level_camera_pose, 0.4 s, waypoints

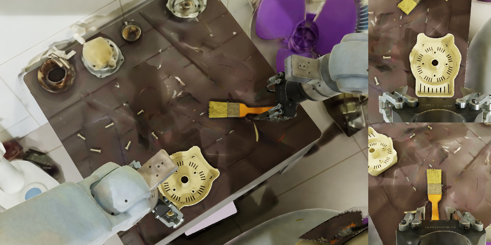R 156 1182 376, -46 89 1, 3 0 100, 42. L -41 1166 190, 20 96 17, 64 0 -77, 103. Camera 1208, 0 96 28, 100 0 0
R539795344454589501503500600042 L490791298520596517564500423103

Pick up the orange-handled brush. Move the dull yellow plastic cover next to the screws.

R538799344453588501502501600036 L489798298520596517564500423103
